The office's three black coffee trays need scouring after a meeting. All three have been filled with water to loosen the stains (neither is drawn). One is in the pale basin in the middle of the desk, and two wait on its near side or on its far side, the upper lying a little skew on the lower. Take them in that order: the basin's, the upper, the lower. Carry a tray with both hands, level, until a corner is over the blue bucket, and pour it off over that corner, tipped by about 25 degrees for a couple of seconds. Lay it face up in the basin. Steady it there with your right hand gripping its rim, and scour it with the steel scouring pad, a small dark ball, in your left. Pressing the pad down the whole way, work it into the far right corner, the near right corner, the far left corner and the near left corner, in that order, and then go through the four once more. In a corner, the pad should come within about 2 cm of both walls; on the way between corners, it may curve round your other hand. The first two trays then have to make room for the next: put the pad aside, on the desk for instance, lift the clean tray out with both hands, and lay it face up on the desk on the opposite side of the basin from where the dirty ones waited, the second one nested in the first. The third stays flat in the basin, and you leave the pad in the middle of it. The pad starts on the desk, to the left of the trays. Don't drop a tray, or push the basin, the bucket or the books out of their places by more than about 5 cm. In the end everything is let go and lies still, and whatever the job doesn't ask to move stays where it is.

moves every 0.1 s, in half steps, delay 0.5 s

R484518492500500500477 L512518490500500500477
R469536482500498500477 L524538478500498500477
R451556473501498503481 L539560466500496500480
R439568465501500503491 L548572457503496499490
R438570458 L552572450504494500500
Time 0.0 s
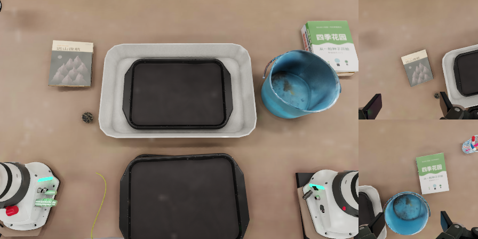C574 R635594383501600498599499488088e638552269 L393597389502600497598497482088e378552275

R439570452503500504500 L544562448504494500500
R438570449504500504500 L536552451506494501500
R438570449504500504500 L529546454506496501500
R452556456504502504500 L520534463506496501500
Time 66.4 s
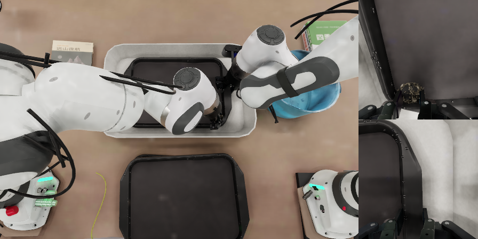C574 R550715340488599500599512500034e614564287 L543714313538593502499498600030e439584272

R505504489 L505534453
R505504489 L505534453
R505504489 L505534453
R505504489 L503534453
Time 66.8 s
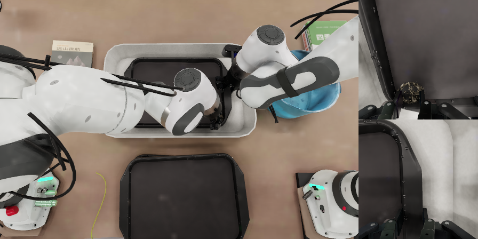C574 R550715340488599500599512500034e614564287 L543714313537593503499497600030e439584272

R505504489 L503534453
R505504489 L503534453
R505504489 L482534469
R505504489 L461534483496500504490
R505504489 L437534500496500507490
R505504489 L413534517496500509490
R505504489 L395532533496502512490
R505504489 L375530545496502513490
R505504489 L364530549497502514490
R505504489 L361532547495502515490
R505504489 L383532525496502513490
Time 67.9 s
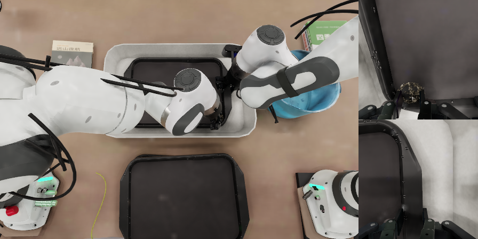C574 R550715340488599500599512500034e614564287 L543714313537593503498497600030e439584272

R505504489 L384530523496502513490
R505504489 L381530524496504513490
R505504489 L373528531496504513490
R505504489 L386528522494504513490
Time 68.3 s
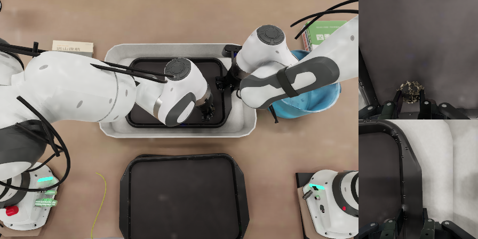C574 R550715340488599500599512500034e614564287 L534714322535594504498497600030e435581275

R505504489 L382528526496502513490
R505504489 L381528528496502513490
R505504489 L374526534496502513490
R505504489 L391526522496502513490
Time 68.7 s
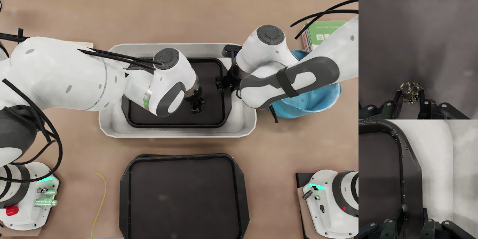C574 R550715340488599500599512500034e614564287 L524714328532595504498497600030e432578278

R505504489 L387526525496502513490
R505504489 L385526525496504513490
R505504489 L378524531496504513490
R505504489 L393524523496504512490
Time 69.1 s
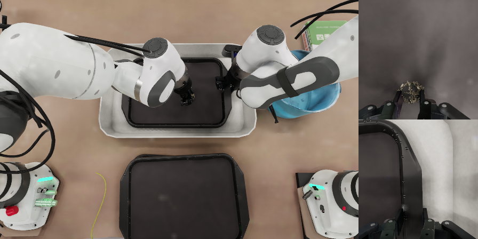C574 R550715340488599500599512500034e614564287 L514714335530595504498497600030e428576281

R505504489 L389524525496504512490
R505504489 L387524526496504512490
R505504489 L379524532497504514490
R505504489 L395524519496504512490
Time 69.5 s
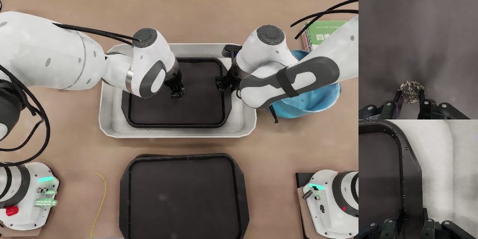C574 R550715340488599500599512500034e614564287 L504714342527596503497497600030e425574283

R505504489 L394524521496504512490
R505504489 L390522524496504512490
R505504489 L382522531497504514490
R505504489 L399522519496504512490
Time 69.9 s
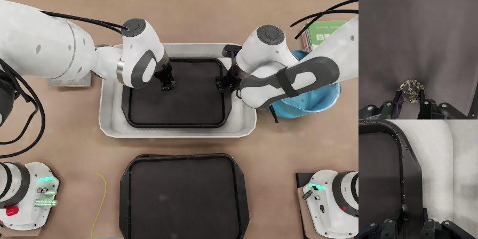C574 R550715340488599500599512500034e614564287 L496714348525597503497498600030e422573285

R505504489 L396522520496506512490
R505504489 L395522522496506512490
R505504489 L395520522496506512490
R505504489 L398520521496504512490
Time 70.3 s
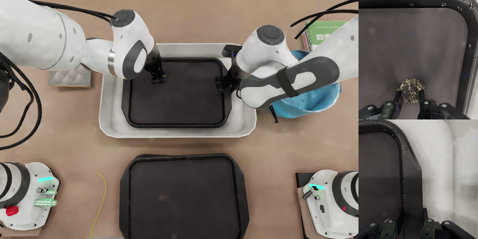C574 R550715340488599500599512500034e614563287 L485714356522598503497498600030e419572287

R505504489 L403520519496504512490
R505504489 L416520512496504509490
R505504489 L425520507496504507490
R505504489 L432520507497504505490
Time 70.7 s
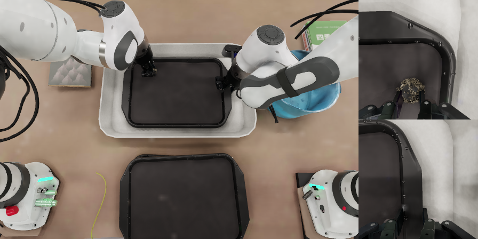C574 R550715340488599500599512500034e614563287 L475714363518598503497497600030e417572290

R505504489 L429520512497504505490
R505504489 L436518486
R505504489 L442518460
R505504489 L449520428
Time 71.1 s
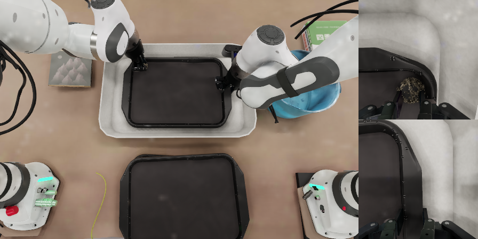C574 R550715340488599500599512500034e614564287 L466715368516599503498498600029e415572291

R505504489 L456518400
R505504489 L462518374
R505504489 L463520359
R505504489 L464520353
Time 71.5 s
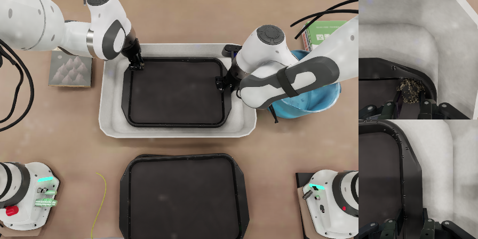C574 R550715340488599500599512500034e614564287 L463715368515599501498499600029e414571292

R505504489 L462520352
R505504489 L462520379
R505504489 L462518379
R505504489 L462518379
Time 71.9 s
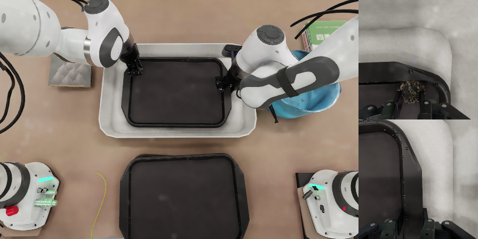C574 R550715340488599500599512500034e614564287 L462714361515599502500498600029e413568288

R505504489 L465518369
R505504489 L463518386
R505504489 L462518383
R505504489 L462518383
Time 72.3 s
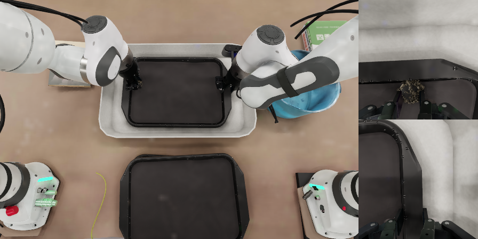C574 R550715340488599500599512500034e614564287 L462714347515599502501498600029e411564282

R505504489 L463518381
R505504489 L462518401
R505504489 L461518407
R505504489 L460518418
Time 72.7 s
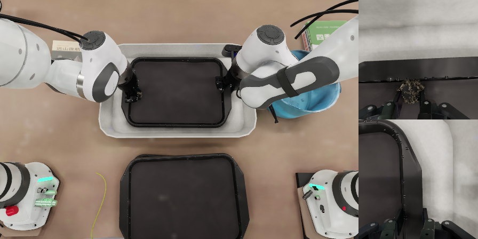C574 R550715340488599500599512500034e614564287 L463715334515599502500498600029e410561278

R505504489 L461516425
R505504489 L461516429
R505504489 L461516434
R505504489 L463516439
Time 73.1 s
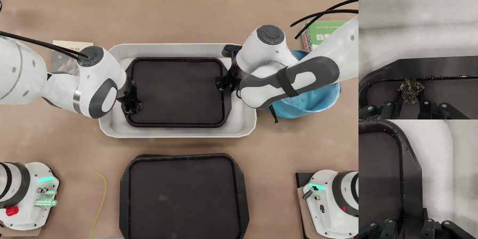C574 R550715340488599500599512500034e614564287 L463715324515599501500499600029e409559274

R505504489 L463516448
R505504489 L463516453
R505504489 L463516453
R505504489 L464516451
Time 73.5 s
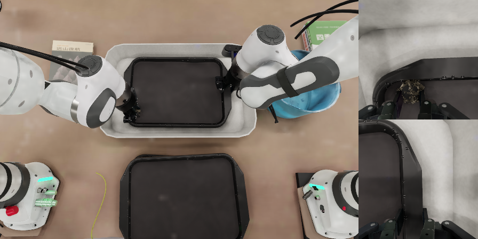C574 R550715340488599500599512500034e614564287 L463715317515599501500499600029e408558271

R505504489 L464516451
R505504489 L464516455
R505504489 L464516455
R505504489 L464516455
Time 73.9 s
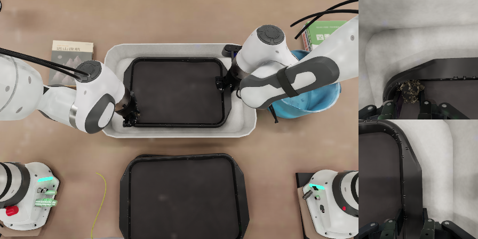C574 R550715340488599500599512500034e614564287 L463715313515599501500499600029e408557270

R505504489 L464516455
R505504489 L464516455
R505504489 L464516455
R505504489 L464516455
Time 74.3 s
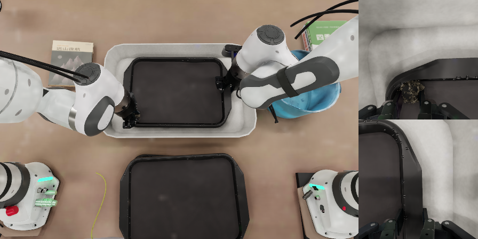C574 R550715340488599500599512500034e614564287 L463715312516599502500498600029e408557269

R505504489 L464516455
R505504489 L476502468
R505504489 L487486480
R505504489 L500456496
R505504489 L513426511
R505504489 L500388513497502501490
R505504489 L482362509499504497490
R505504489 L443384498498512495490
R505504489 L413414491498518495490
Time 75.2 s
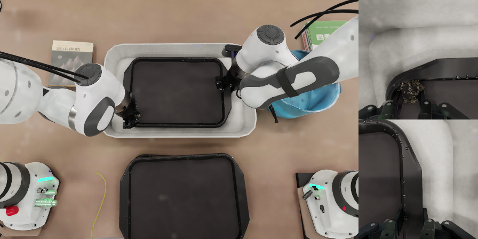C574 R550715340488599500599512500034e614564287 L463714312514599502500498600029e407556268

R505504489 L392450484496524494490
R505504489 L381476483496528494490
R505504489 L379488487498532495490
R505504489 L383492489499532493490
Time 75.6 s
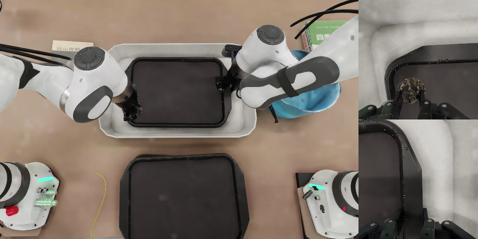C574 R550715340488599500599512500034e614564287 L465701317513599501502498600029e399552264

R505504489 L385494488497532492490
R505504489 L387494489497534492490
R505504489 L390492488497534492490
R505504489 L392494489498534490490
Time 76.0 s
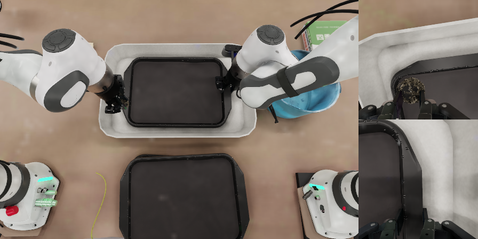C574 R550715340488599500599512500034e614564287 L453693318515599499511499599029e384548259

R505504489 L394496488498534490490
R505504489 L396498489500534491490
R505504489 L413524486500528491490
R505504489 L432550484500524491490
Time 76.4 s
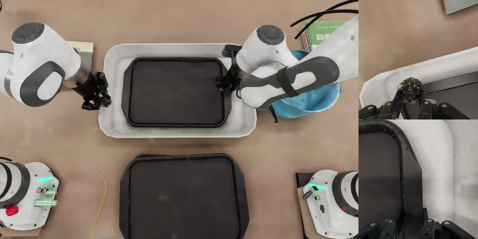C574 R550715340488599500599512500034e614564287 L437693320517598495525500597029e376548257

R505504489 L448566483499520493490
R505504489 L469576487502514496490
R505504489 L479578492504510502490
R505504489 L484574496504508504490
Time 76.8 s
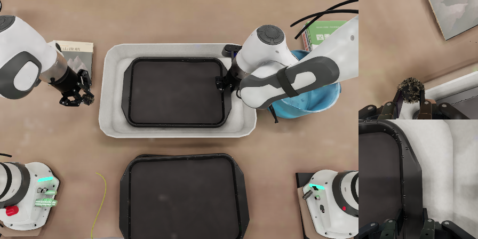C574 R550715340488599500599512500034e614564287 L422693322519598492539500592029e368548256

R505504489 L484560501504506506490
R505504489 L485550508506504505490
R505504489 L486542511506504505490
R505504489 L487536509506504505490
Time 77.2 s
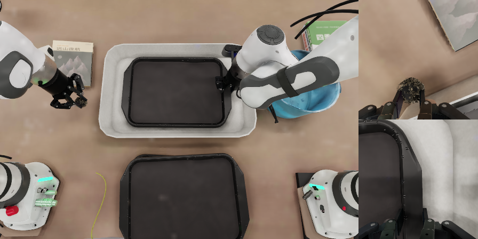C574 R550715340488599500599512500034e614564287 L415700320524596488547500589029e370548259

R505504489 L488532507504504504490
R505504489 L490530506504502504490
R505504489 L491530505504502504490
R505504489 L490530502504502504490
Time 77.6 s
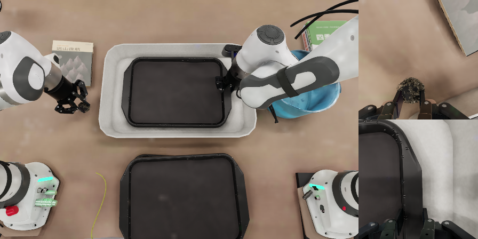C574 R550715340488599500599512500034e614564287 L415708319523596487548500588029e381549266

R505504489 L491524500
R505504489 L489518499
R505504489 L491512500
R505504489 L491508500504502502533
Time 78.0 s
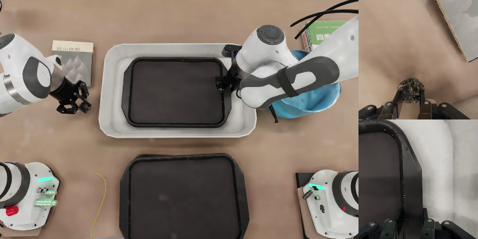C574 R550715340488599500599512500034e614564287 L414711320523597488548500588029e388550268

R505504489 L491506500504502502533
R505504489 L492506498504502502533
R505504489 L492506498504500502525
R505504489 L492506498502500501516
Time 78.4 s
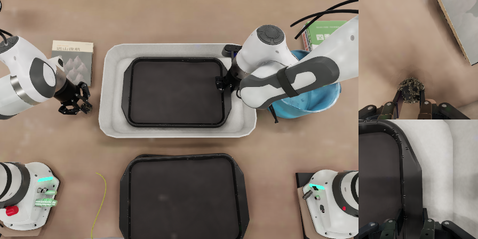C574 R550715340488599500599512500034e614564287 L414714320522597488549500587029e392552270

R505504489 L493504496502500501506
R505504489 L493502496
R505504489 L495500497
R505504489 L497498496
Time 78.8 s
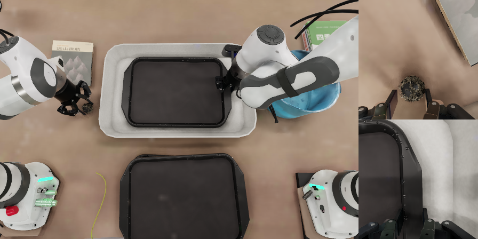C574 R550715340488599500599512500034e614564287 L414714321522597489549499587051e393552270

R505504489 L499498497
R505504489 L502498496
R505504489 L504496497
R505504489 L503496499
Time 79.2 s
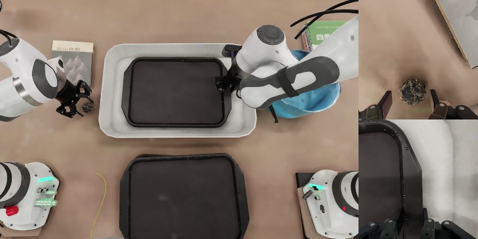C574 R550715340488599500599512500034e614564287 L413715321521597489549499587062e394552270

R505504489 L503496499
R505504489 L503496499
R505504489 L503496499
R505504489 L503496499
R505504489
R505504489
R505504489
R505504489
R504504491 L499476502
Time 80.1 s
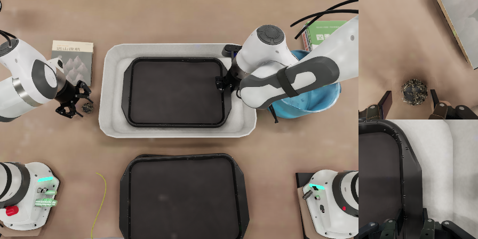C574 R550715340488599500599512500034e614564287 L413715320521597489549499587062e394552270

R504502493 L499450502
R503502495498498499490 L507422504502504501500
R502502496 L517402502504506497500
R502502496500500500490 L523396498503508495500
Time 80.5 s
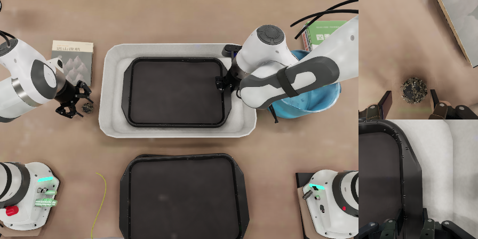C574 R550715340488599500599512500034e614564287 L413714320521597490549498587062e392552270

R502502496500500500532 L538410501506520496500
R502502496500500500532 L550428507508532502500
R502502496500500500532 L559460511510542507500
R496496500502498501523 L559486516509546513500
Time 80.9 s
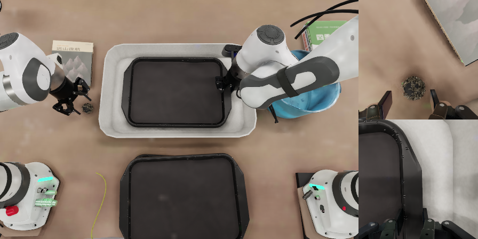C574 R550715340488599500599512500034e614564287 L412711321518598489551500586062e387550268

R491488505504498502514 L557502524509548518500
R488484505 L557510533512552521500
R489480508510500503500 L557516539514554522500
R489480508514500503500 L557520544514554522500
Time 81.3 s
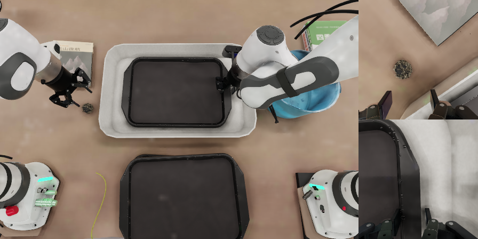C574 R551716339489599499599511500047e614564287 L419696324519598494562492578062e368548258

R492480507517502502500 L557522546514554522500
R497484501520504501500 L558522549516554521500
R501486498520506501500 L560522550516554521500
R503486495520506501500 L557524548517550520500
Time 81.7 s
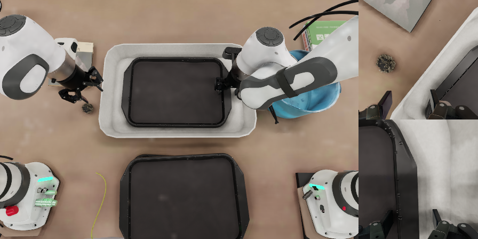C574 R551717339489599499599511500066e614564288 L429692326515599498578489561062e371548258

R503486495514506503500 L542524541512538517500
R503486495513506502500 L535524537510532516500
R504486497512504504500 L528524534508528515500
R504486497512504504500 L527522531509526513500
